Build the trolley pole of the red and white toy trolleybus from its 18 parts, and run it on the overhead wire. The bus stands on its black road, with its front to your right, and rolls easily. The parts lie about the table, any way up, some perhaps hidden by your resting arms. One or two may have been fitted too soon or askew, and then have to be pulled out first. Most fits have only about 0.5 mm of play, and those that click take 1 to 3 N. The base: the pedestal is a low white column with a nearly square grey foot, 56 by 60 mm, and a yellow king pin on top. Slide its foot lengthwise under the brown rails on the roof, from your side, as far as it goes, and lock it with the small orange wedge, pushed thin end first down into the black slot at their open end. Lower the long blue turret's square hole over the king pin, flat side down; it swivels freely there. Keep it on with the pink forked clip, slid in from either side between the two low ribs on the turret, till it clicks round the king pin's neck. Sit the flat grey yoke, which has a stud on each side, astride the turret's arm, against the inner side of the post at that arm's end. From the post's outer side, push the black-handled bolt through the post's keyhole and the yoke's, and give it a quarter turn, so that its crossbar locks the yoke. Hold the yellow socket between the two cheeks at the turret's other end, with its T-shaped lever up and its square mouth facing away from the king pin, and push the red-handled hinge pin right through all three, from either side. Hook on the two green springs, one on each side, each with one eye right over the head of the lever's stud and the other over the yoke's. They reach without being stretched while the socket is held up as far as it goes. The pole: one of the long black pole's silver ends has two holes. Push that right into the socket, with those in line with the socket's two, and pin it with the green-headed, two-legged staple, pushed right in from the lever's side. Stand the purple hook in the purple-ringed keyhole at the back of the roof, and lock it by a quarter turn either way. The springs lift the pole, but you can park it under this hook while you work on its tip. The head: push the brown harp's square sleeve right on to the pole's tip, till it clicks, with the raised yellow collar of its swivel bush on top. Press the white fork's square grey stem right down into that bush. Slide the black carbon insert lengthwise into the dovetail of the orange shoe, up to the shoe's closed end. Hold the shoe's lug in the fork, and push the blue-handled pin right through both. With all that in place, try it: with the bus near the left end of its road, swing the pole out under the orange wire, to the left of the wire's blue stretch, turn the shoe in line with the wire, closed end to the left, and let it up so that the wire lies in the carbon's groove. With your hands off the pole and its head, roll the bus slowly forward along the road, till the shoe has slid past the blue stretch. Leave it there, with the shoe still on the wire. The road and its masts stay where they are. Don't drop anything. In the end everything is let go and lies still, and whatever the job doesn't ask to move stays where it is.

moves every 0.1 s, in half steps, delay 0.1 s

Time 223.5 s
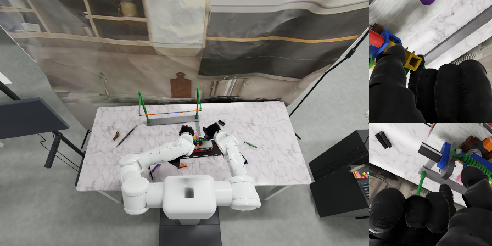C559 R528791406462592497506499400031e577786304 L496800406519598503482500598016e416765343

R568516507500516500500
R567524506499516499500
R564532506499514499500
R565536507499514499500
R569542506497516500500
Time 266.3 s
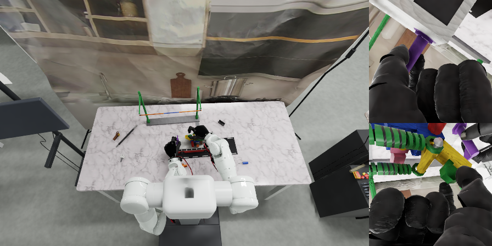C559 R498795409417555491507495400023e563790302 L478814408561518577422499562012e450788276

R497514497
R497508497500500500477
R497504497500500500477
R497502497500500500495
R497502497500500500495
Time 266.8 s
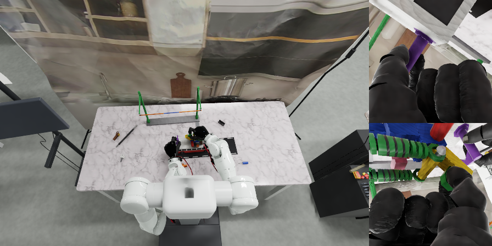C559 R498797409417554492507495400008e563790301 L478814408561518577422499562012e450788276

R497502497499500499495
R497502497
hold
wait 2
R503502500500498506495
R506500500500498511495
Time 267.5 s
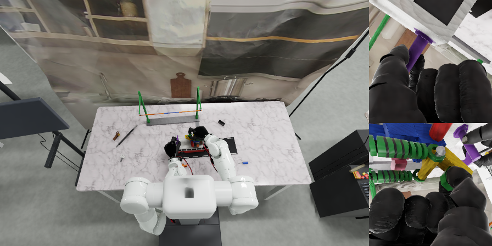C559 R498797408416554491507495400008e563790300 L478814408561518577422499562012e450788276

R510500501499500510495
R511500503499502507495
R510498504
R510496504
R511496503
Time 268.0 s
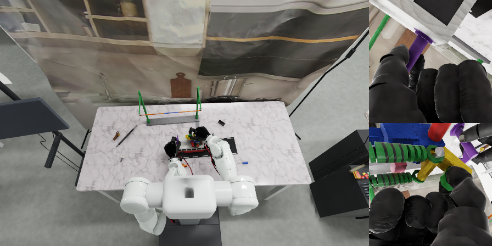C559 R499796408413549491508494400008e563790300 L478814408561518577422499562012e450788276

R511494503
R509496503
R509498503
R509498503
R507498504
R506500503
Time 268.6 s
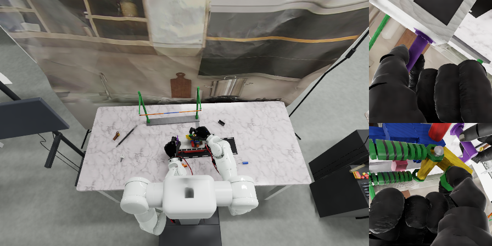C559 R499796408413548491508494400008e563790300 L478814408561518577422499562012e450788276

R506500503
hold
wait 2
R504498501
R507498501
R507496501
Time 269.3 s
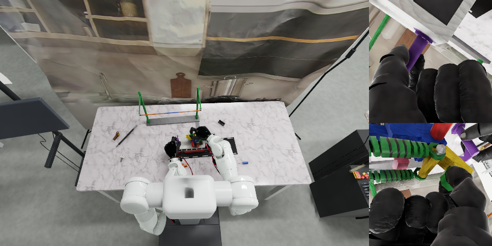C559 R500795409413548491507495400008e564790300 L478814408561518577422499562012e450788276

R510496501
R513494501
R513492501
R513492501
R514490503
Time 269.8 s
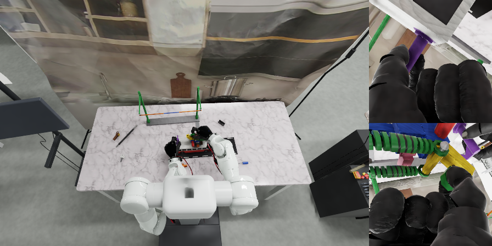C559 R503794408413548491507494400008e565789300 L479814408561518577422499562012e450788276

R517488505
R519486507 L496500502
R511488505 L494500500
R497492500
R494494500
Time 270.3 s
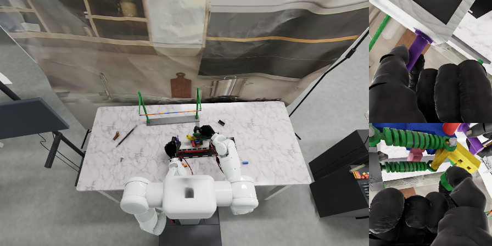C559 R506793409413549491506494400008e567789300 L479814408561518577422499562012e450788276

R494494500
R496494499
R496494499
R496496499
R496496499
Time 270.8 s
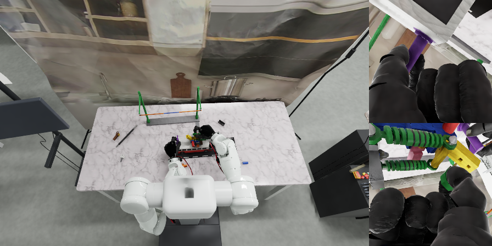C559 R506793409413549491507494400008e567789300 L478814408561518577422499562012e450788276

R497498500
hold
hold
hold
hold
L501500501500496500492
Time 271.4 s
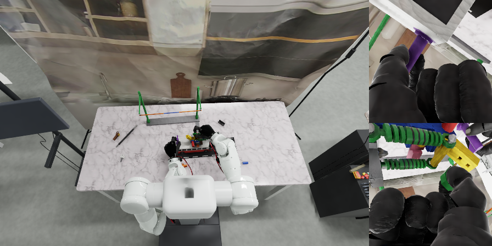C559 R506792409413549491507495400008e567789300 L478814408561518577422499562012e450787276

L501500501500492500492
L503502500500494500514
L504502501500498500506
L504500501
hold
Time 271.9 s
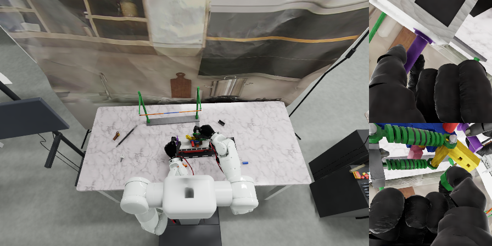C559 R506792409413549491507495400008e566789300 L478814408558518580419498559015e452787276

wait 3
L503502500500500500507
L501502499500500500507
L501500499500502500510
L501500499500502500508
hold
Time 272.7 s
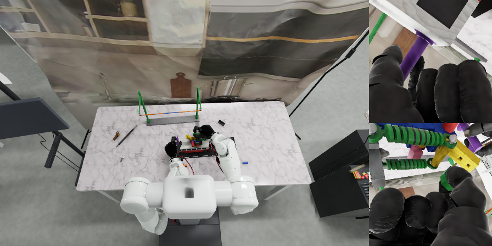C559 R506792409413549491507495400008e566789300 L478814408558518579419498559023e452787276

hold
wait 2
L487490485
L477482469
L458486474499498501500
L445496486494498503500
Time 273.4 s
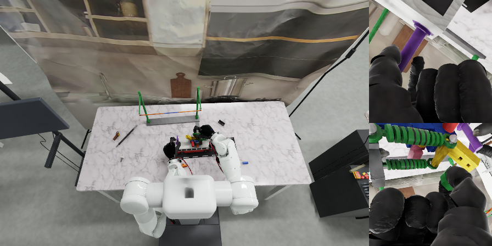C559 R506792409413549491507495400008e566789300 L476812404559518579420498560025e449787273

L431504506492498506500
L427510519492498506500
L430510521493498507500
L430508524493498507506
L428510526493498507506
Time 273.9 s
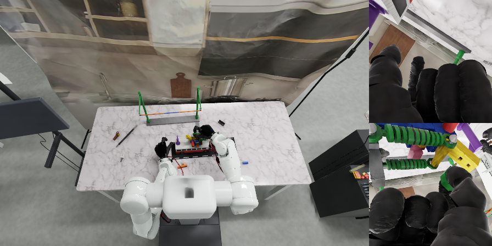C559 R506792409413549491507495400008e566789300 L460814406557526578420500559026e441787272

L426508528493498507500
L427510527493498507500
L427512527493498507500
L427514527490498507500
L424514527490498507505
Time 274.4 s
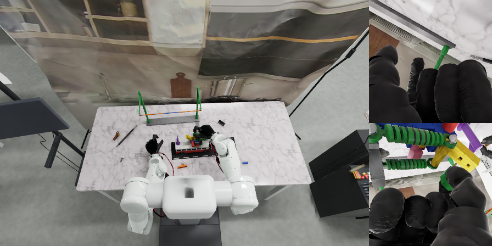C559 R506792409413549491507495400008e566789300 L443818412555535576419500559030e433787276

L424512527493498507505
L426512526493500507500
L427514527492500509500
L424512527492498509500
L427512527492498506500
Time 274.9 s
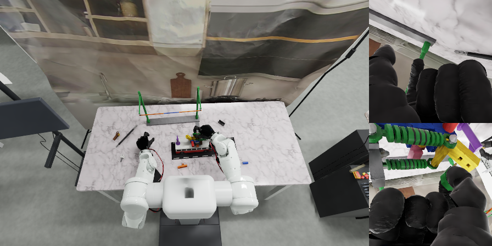C559 R506792409413549491507495400008e566789300 L426822418553544572419499559034e424787283

L426512526492498506505
L426514526493498507505
L426514526493498507500
L426514526490498507500
L424512527490498507500
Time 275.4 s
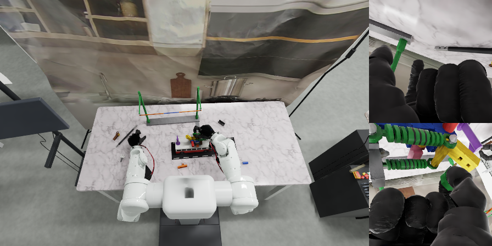C559 R506792409413549491507495400008e566789300 L409826424550553569419499559037e417786290

L426510528492498506500
L426512526492498506505
L426512526493498507505
L430510524493498507500
L454506517494498503500
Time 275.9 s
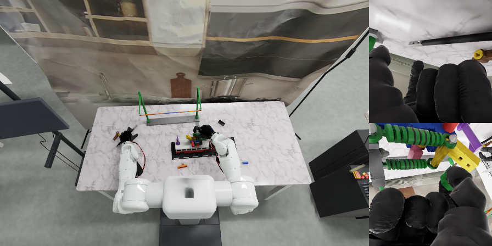C559 R506792409413549491507495400008e566789300 L391829430546561565419499559041e410783299

L464504515494498503500
L465506513
L465504513497498503500
L472506509497498503500
L478504509
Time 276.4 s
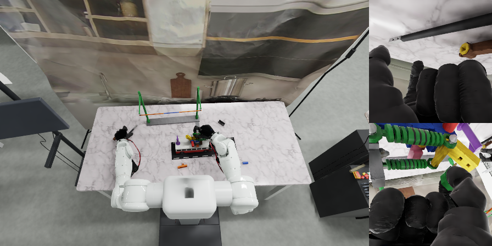C559 R506792409413549491507495400008e566789300 L382831433544564563418500558041e407781305

L482504507497500503500
L483502506
L485502505
L483502506499500501500
L483502506
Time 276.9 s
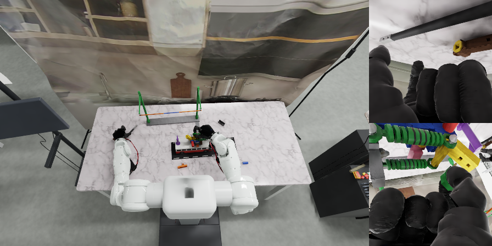C559 R506792409413549491507495400008e566789300 L378832435543566562419499558041e406780308

L490500504
L496500502
hold
hold
L499516501499498501487
